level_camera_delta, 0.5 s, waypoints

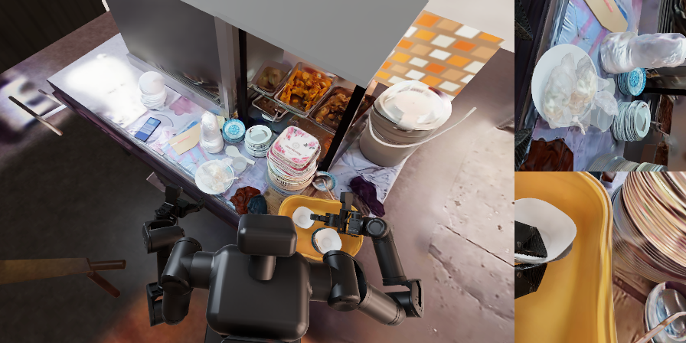R 282 1235 437, -50 77 39, 85 53 4, 4. L -261 1131 515, 32 57 76, 93 -2 -38, 95. Camera 1275, 2 88 48, 100 -2 0

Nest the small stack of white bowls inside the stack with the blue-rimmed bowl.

R511430491501500500496
